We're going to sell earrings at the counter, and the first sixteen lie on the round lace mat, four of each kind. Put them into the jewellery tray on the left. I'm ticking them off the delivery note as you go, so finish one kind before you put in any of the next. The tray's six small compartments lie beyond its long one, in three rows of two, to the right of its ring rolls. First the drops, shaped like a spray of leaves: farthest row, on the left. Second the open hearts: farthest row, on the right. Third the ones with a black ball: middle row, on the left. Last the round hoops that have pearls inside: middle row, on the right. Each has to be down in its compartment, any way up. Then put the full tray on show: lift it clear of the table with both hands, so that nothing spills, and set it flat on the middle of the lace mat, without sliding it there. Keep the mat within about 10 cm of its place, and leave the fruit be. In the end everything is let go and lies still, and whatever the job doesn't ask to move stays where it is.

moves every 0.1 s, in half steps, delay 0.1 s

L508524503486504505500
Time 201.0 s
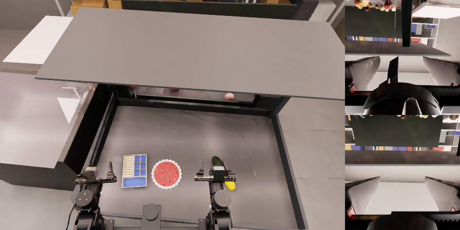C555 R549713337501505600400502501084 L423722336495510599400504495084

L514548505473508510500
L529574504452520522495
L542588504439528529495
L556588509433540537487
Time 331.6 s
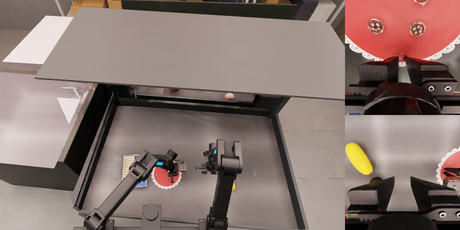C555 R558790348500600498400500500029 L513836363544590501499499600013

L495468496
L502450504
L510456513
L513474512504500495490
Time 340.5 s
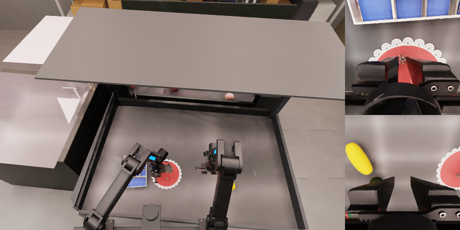C555 R558790348500600498400500500030 L479830360501600500500500600017

hold
hold
hold
L491482508
L481466516
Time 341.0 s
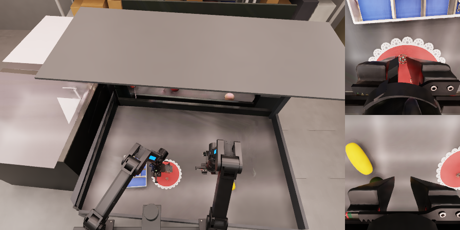C555 R558790348500600498400500500030 L479829360501600500500500600017

L450468538
L423480550
L405494554
L408498561
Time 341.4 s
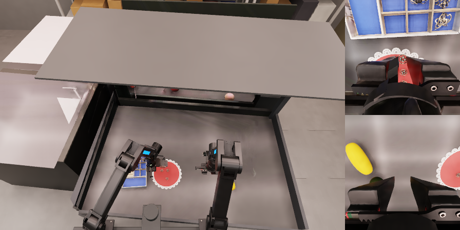C555 R558790348500600498400500500030 L469824368501600501498499600017

L433516547
L452540524497506500500
L478548496493506502500
L492540491494504501500
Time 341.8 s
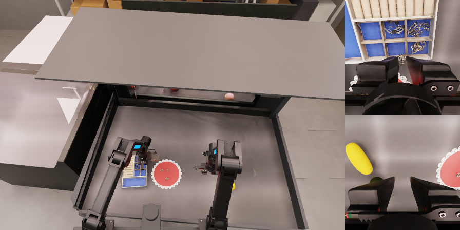C555 R558790348500600498400500500030 L457826378501600502498498600017

L498522493
L498512493
L499510494
L499510494
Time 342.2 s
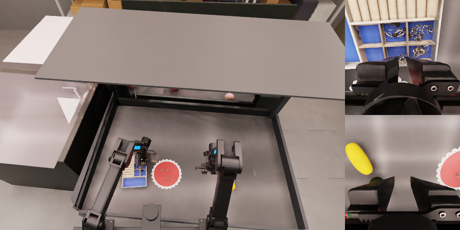C555 R558790348500600498400500500030 L456829377501600501499499600017

L499510494
L498510493
L499506494
L500502497
hold
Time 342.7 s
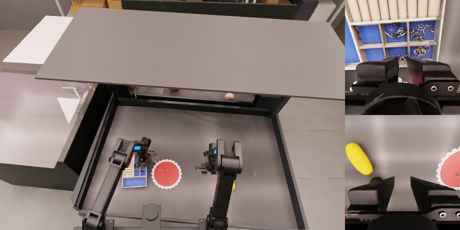C555 R558790348500600498400500500030 L457830377501600500500500600017

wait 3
L500500497500500500514
L500498497500500500506
L506476499
L512454501
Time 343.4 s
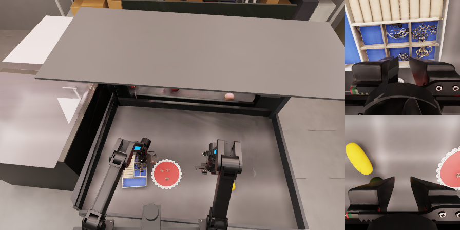C555 R558790348500600498400500500030 L456830376501600499500501600025

L555456493501498498507
L595472483502494497508
L621488468499490494505
L623492469500486493500
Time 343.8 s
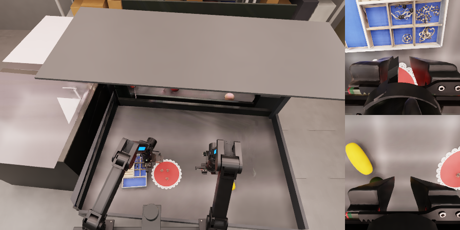C555 R558790348500600498400500500030 L468824373502600500499500600030

L594508477501484496500
L568524478500486497500
L538530486498490499500
L522526494500494500500
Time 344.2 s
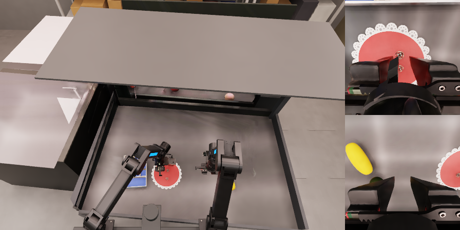C555 R558790348500600498400500500030 L486827369505600501493500600031

L510512500
L503502502
L502498504
L502498504
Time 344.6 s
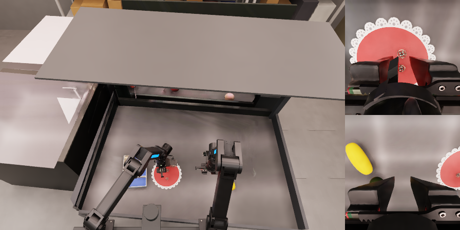C555 R558790348500600498400500500030 L487829368505600500492500600031

hold
hold
hold
hold
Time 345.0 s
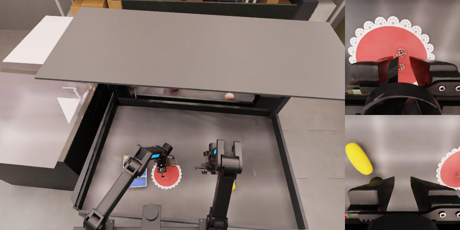C555 R558790348500600498400500500030 L488829368505600501491500600031

L498516499
L500530500
L498532499
L498526499
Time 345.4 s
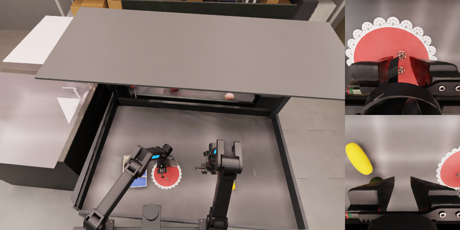C555 R558790348500600498400500500030 L487833368505600500491500600031

L500518503
L501516506
L499510504500500500480
L499506502500500500480
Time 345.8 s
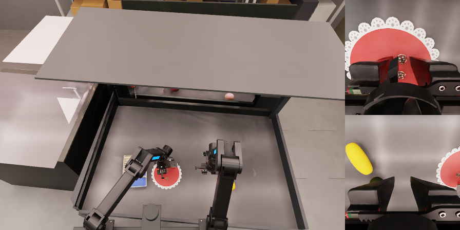C555 R558790348500600498400500500030 L488835368505600501491500600026

L499506494498500499489
L498506493498500499495
L498506493498500499495
L498506493498500499495
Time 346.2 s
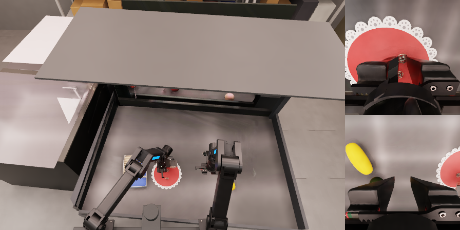C555 R558790348500600498400500500030 L488835369505600501491499600016

L498494493498500499505
L499484494
L499468494
L502450501
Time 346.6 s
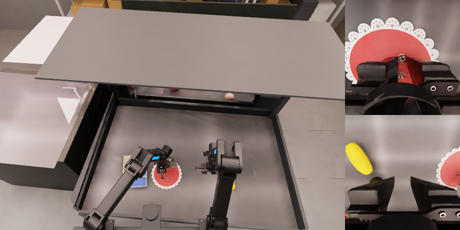C555 R558790348500600498400500500030 L487835367504600500491500600016

L507458510
L509476512
L504490505
L504490505
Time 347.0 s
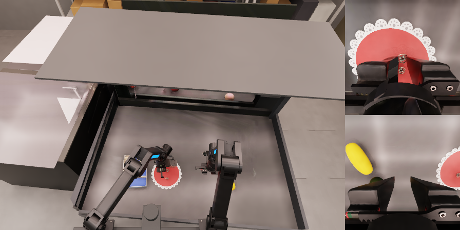C555 R558790348500600498400500500030 L487830368505600500491500600016

L505490506
L505490506
L505490506
L505492506
L502496504
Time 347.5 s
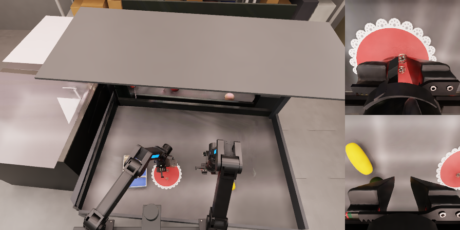C555 R558790348500600498400500500030 L487830368505600500491500600016

hold
hold
L488482503
L474466505
L433470513
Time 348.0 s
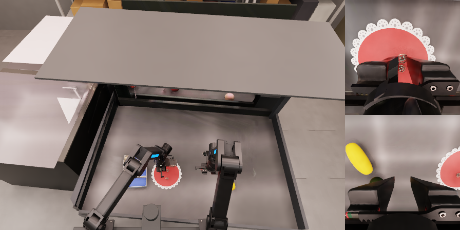C555 R558790348500600498400500500030 L486827368505600500491500600016

L403482518
L381498519
L381502519
L411516516
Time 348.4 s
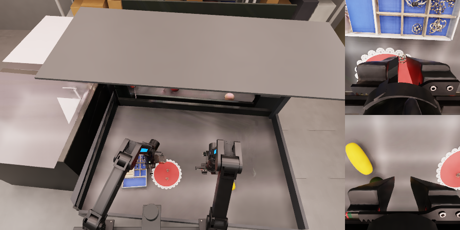C555 R558790348500600498400500500030 L467824371505600500489501599016

L438530509
L474538501500506500500
L490542490497504500500
L500528490
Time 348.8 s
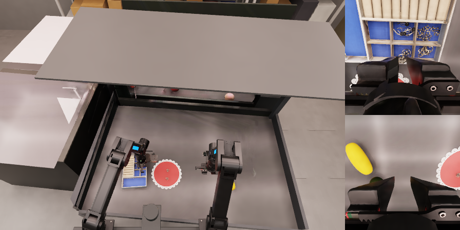C555 R558790348500600498400500500030 L457828374505600501490499599016

L500514493
L501508496
L500508493
L500508493
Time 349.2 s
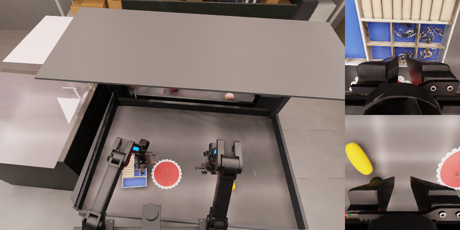C555 R558790348500600498400500500030 L456829373505600501490500600016

L500508493
L500506493
L501504496
hold
hold
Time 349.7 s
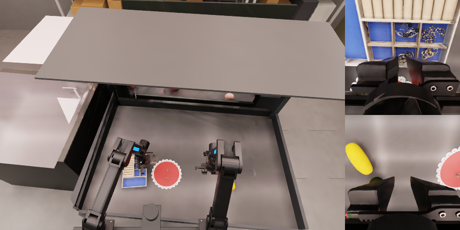C555 R558790348500600498400500500030 L457830373505600500491500600016

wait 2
L498500499500500500514
L500498500500502500506
L508474499
L517450497
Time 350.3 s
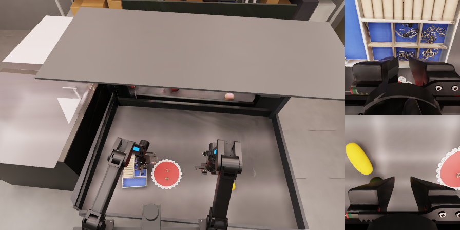C555 R558790348500600498400500500030 L457830372505600500491500600024

L570454497501494496508
L618474495504486491508
L647490482502480487505
L650498479500474483500
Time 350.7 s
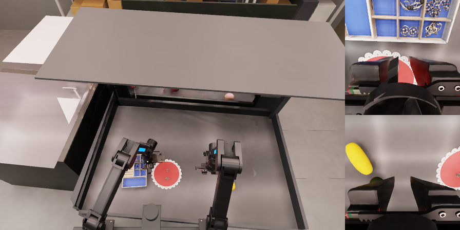C555 R558790348500600498400500500030 L472824371509600502489499599030

L618510485501474486500
L593518492500478490500
L556524499501484496500
L532526501500490497500
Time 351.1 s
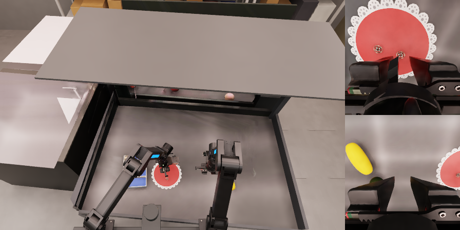C555 R558790348500600498400500500030 L495826368516599504477500597030

L510516503
L501504506
L501498506
L501498506
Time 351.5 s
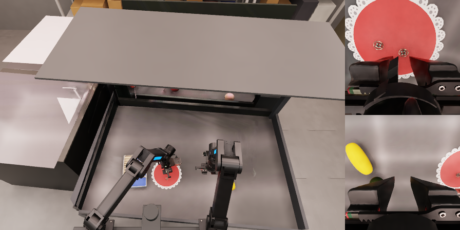C555 R558790348500600498400500500030 L497829367517598504475501597030

L501498506
L500498507
L499498504
L500500503
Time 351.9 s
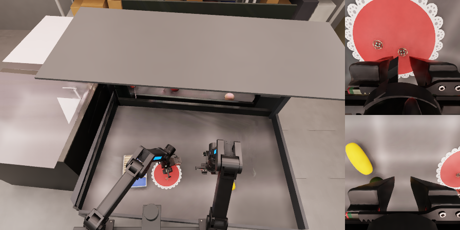C555 R558790348500600498400500500030 L498829368517598504474501597030

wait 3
L499514502
L498528503
L497532500
L498526499
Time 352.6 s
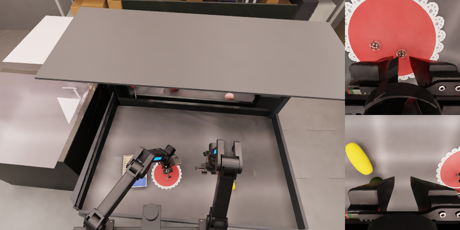C555 R558790348500600498400500500030 L498832368517598504474500597030

L500518500
L502516501
L500510500502500501480
L500506500502500501480
